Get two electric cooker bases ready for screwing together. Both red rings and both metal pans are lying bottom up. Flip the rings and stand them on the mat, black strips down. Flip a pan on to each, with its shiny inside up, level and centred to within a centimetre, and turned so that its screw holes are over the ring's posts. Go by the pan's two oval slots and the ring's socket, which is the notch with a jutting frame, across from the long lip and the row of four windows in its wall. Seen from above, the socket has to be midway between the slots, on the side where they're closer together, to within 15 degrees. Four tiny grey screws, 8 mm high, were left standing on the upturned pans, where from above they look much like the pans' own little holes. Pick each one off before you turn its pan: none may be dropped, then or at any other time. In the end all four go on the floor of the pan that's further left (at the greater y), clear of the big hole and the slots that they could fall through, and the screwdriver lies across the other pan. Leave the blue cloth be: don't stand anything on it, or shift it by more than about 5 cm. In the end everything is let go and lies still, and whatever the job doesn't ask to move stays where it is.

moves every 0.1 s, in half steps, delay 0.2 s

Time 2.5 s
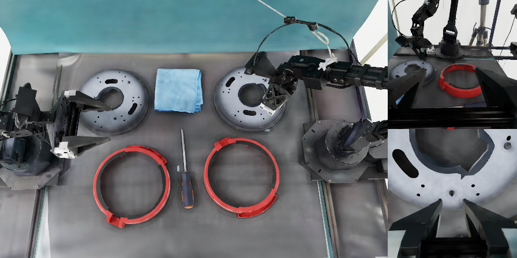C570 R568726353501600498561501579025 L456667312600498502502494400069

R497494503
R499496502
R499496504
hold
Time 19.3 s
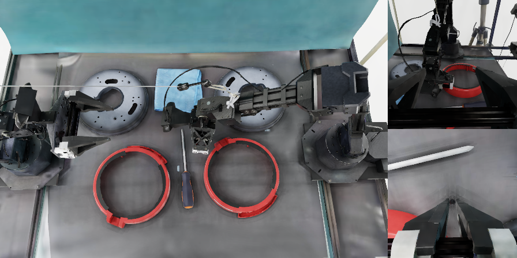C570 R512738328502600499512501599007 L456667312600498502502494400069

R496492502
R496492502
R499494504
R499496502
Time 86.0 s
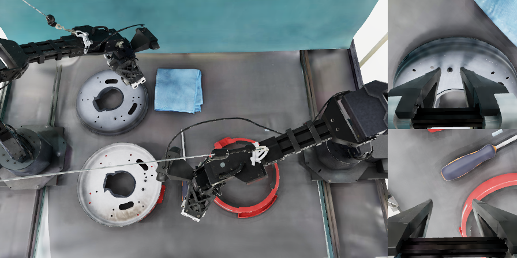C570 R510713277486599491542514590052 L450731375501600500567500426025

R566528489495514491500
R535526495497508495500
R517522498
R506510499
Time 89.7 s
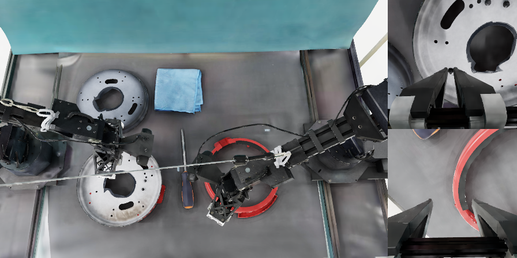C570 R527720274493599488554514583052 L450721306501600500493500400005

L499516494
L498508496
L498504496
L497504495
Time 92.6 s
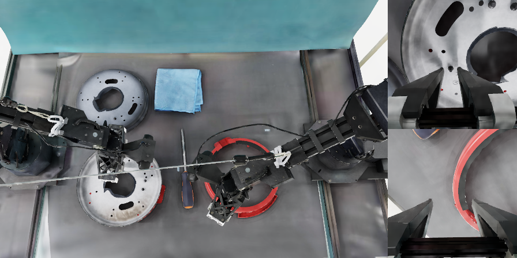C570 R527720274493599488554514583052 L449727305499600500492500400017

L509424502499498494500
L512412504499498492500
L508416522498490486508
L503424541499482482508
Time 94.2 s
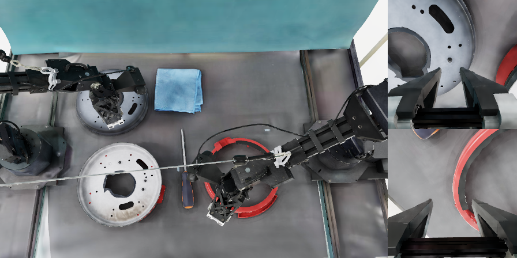C570 R527720274493599488554514583052 L442724342501600500544500410024

L499502504
L497502503
L499500504
L499500504
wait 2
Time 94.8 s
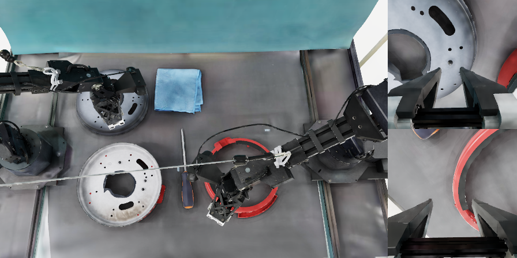C570 R527720274493599488554514583052 L442726342501600501545500411024

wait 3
L500504500
L500508500
L501516498
L500522497
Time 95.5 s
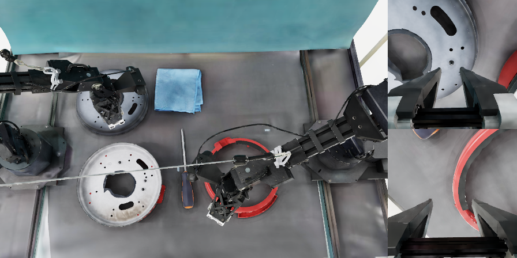C570 R527720274493599488554514583052 L442726342501600501545500411024

L500524497
L501522496
L500516497
L498512496
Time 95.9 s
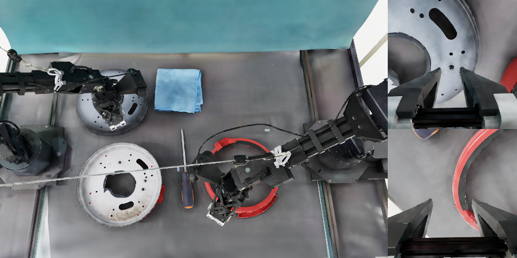C570 R527720274493599488554514583052 L442729342501600501545500411024

L500506497
L500504497
hold
hold
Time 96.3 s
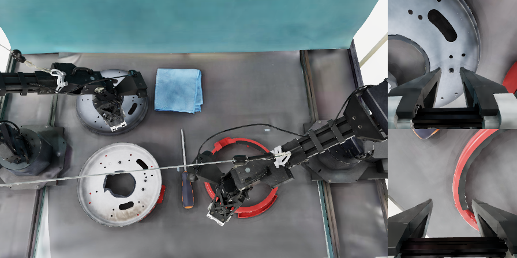C570 R527720274493599488554514583052 L442731342501600501545500411024

L500502497499498502476
L500500497499498502476
L501500498500500500488
hold
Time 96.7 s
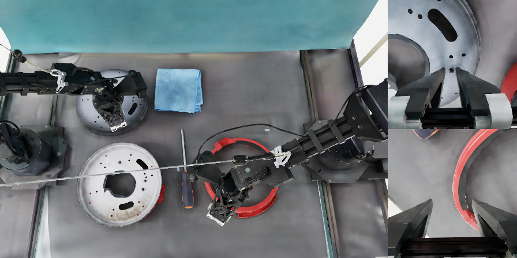C570 R527720274493599488554514583052 L442731342500600500546500411008

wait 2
L501490498
L501482498
L504460495500502497497
L505444494502504494497
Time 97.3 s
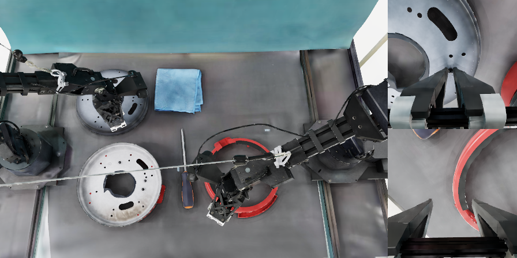C570 R527720274493599488554514583052 L442731342499600500546500411004

L516424474506512487497
L521414455508520481497
L527412419506538479497
L526416395505548484497
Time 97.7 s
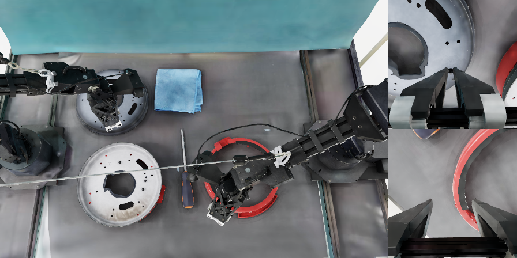C570 R527720274493599488554514583052 L441723339502600501542500409004

L516444372502556494497
L510466364499562504497
L502496383500552510497
L497514408500542513497
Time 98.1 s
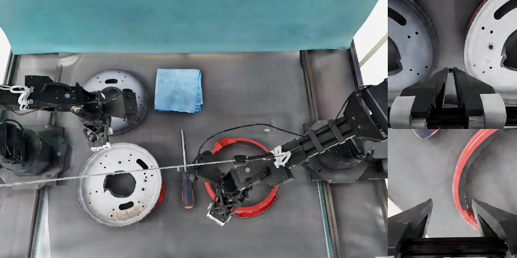C570 R527720274493599488554514583052 L443712320508600501515500401004

L500538446500526510497
L501554470501514506497
L500560490500506503497
L498560496
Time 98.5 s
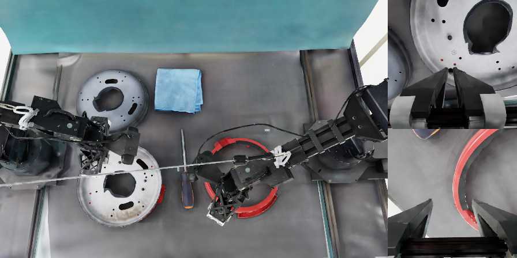C570 R527720274493599488554514583052 L443715305501600500492500400004

L500544500
L500530500
L498516499
L498508499
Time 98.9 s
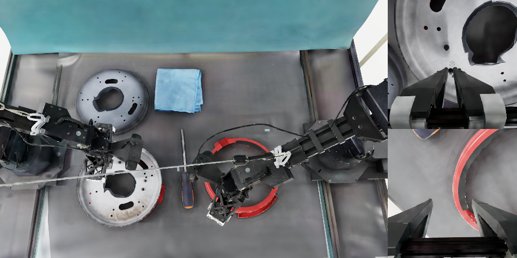C570 R527720274493599488554514583052 L443724304501600500491500400004

L497504500
hold
L497504500
hold
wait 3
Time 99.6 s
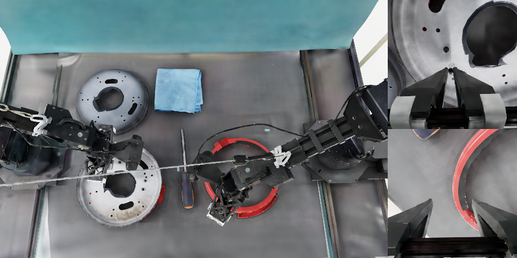C570 R527720274493599488554514583052 L443725304501600500491500400004

hold
R499512502
R500522503 L500502500
R500544503 L500508500
R502562504 L502510501
R502566504 L500510500
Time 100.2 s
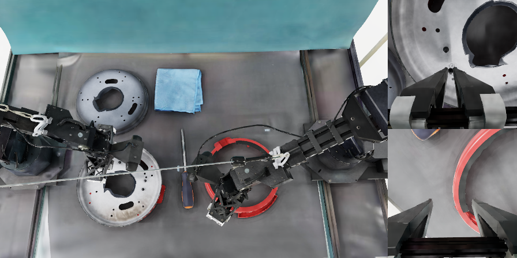C570 R527722274493599487554514583052 L443726304500600500490500401004

R502562501 L500508500
R502542501
R502528501
R503514503 L500500500500498500514
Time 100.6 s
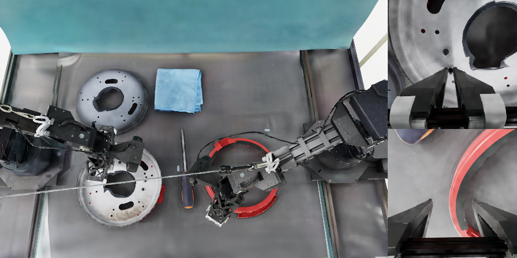C570 R527732274493599487554514583052 L443727304500600500490500401004

R503508503 L500500500500498500514
R502504504 L500500500500498500511
hold
R503504503
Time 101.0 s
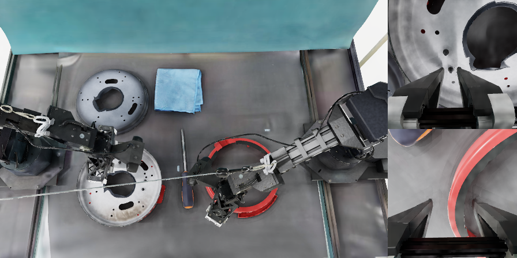C570 R526735274493599487554514583052 L443727304500600500490500401016

R503504503
hold
L500494500
L500488500
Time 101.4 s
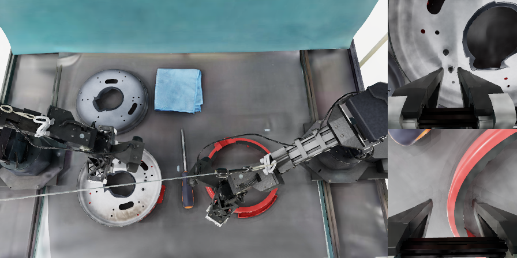C570 R527735274493599488554514583052 L443727304500600500490500400017

L500466500
L503446500
L508426499
L513418497
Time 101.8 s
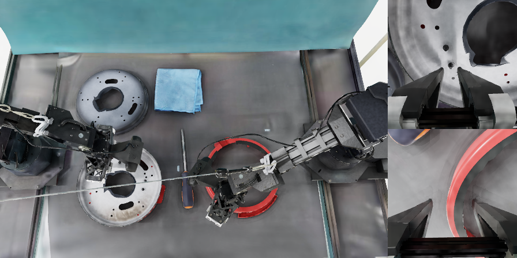C570 R527735274493599488554514583052 L441725304498600500490500400017

L511430499
L511444499
L511464499
L513476497
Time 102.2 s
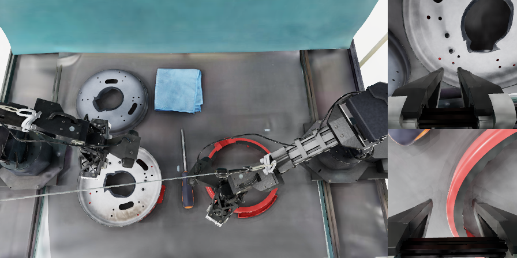C570 R527735274493599488554514583052 L441715305498600500490500400017

L513484497
L513484497
L513486497
L511486499
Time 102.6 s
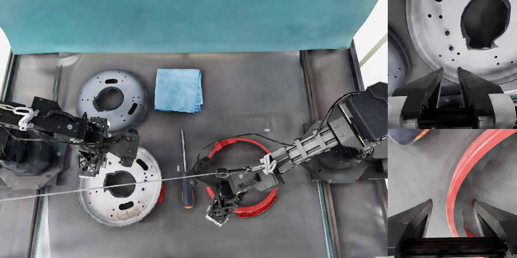C570 R527735274493599488554514583052 L441713305498600500490500400017

L508490499
L504494498
L503496500
hold
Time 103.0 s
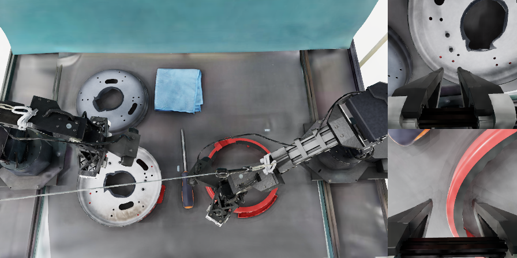C570 R527735274493599488554514583052 L442712304500600500490500400017

hold
hold
R500500500502500501460
R500500500502500501460
R500500500502500501461
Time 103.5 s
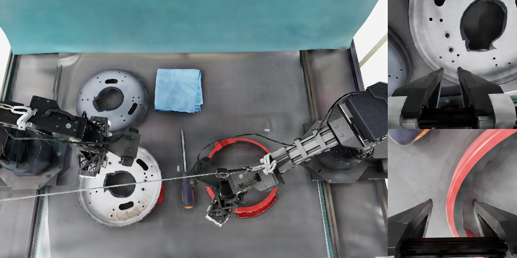C570 R527735274493599488554514583045 L442711304500600500490500400017

R498498499500500500481
R501498498500500500487
R500498500500500500487
R501498498500500500487
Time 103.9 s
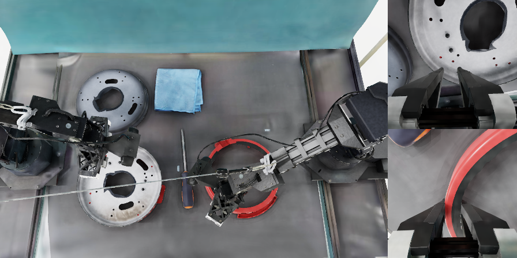C570 R527735275493599488554514583014 L442711304500600500490500400017

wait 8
R500492500
R498482499
R498452499 L506494499496496492539
R494424498 L511486499492494481539
R483396499496498515490 L520470501487484459526
R476384501493496525490 L526462503483476445507
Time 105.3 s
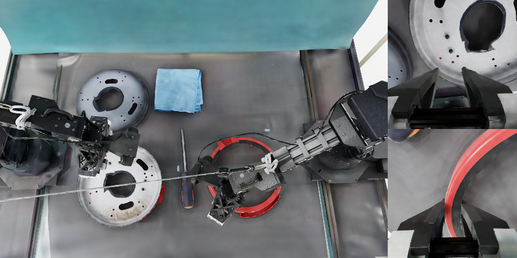C570 R528732275496599489555511583014 L443710304504600499491499400039

R464384512489492545490 L533450504479470434500
R452390521487490561490 L536446503474468430500
R448398533488488575490 L540440504472466429500
R446404541492488581490 L543438504471466428500
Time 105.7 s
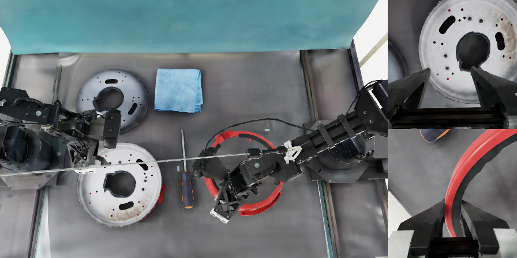C570 R527717275485598485551520583014 L448703304533594492501491400056

R443406542496488584490 L547430505468468428500
R442408543501488585490 L552426506467468427500
R440408546508490589490 L555418508462466429500
R437406549512492590490 L561410508461468430500
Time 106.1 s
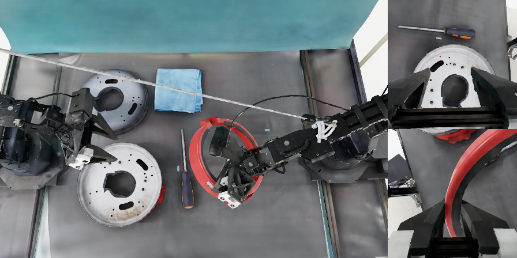C570 R518699282440577477526546585014 L457687304577562488511467406056

R437406552518496589490 L562410503460472435500
R439406551524498588490 L562410503461472437500
R442412553524506581490 L560434502469478452500
R443424552522508574490 L560452502476484466500
